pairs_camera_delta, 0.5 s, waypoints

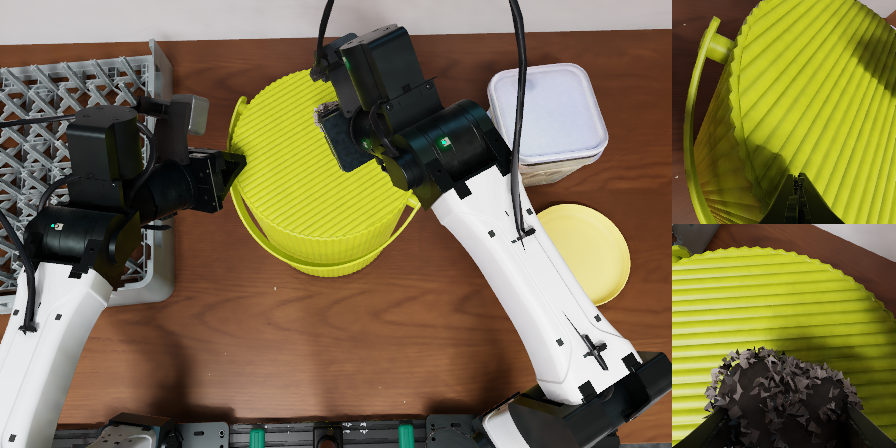R 12 -130 648, -34 -27 90, 85 -49 17, 44. L -126 -79 664, 60 -35 72, 79 14 -59, 0. Camera 885, 0 -32 -95

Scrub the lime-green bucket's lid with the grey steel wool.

R: position x=-57 y=+9 z=-5 rotation rx=+2.0 ry=-2.2 rz=-4.0 grip=-7 | L: position x=-1 y=+6 z=+4 rotation rx=-1.3 ry=-0.1 rz=-0.3
